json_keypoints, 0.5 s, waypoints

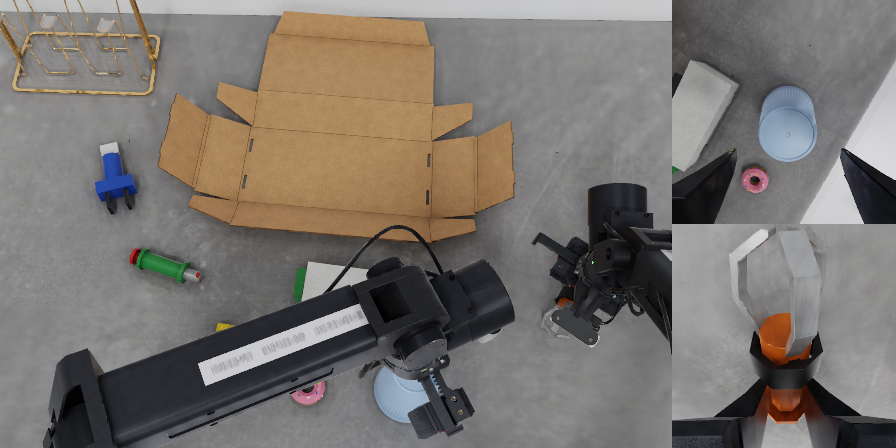R 335 -350 39, 27 -15 -95, 59 80 4, 22. L 186 -96 142, 8 -15 -99, -91 -41 -1, 83. Camera 1 -3 853, 45 -1 -89, 1 -100 1
{"right": {"points": [303.1, -332.4, 153.5, 322.8, -367.2, 38.4, 347.7, -333.4, 40.2]}, "left": {"points": [176.3, -78.5, 260.3, 139.4, -117.4, 141.2, 233.0, -75.2, 142.7]}}

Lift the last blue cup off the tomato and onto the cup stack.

{"right": {"points": [297.7, -329.2, 155.3, 330.5, -363.4, 44.6, 341.7, -346.8, 44.6]}, "left": {"points": [176.4, -78.8, 259.8, 138.9, -117.5, 140.7, 233.4, -74.9, 142.2]}}
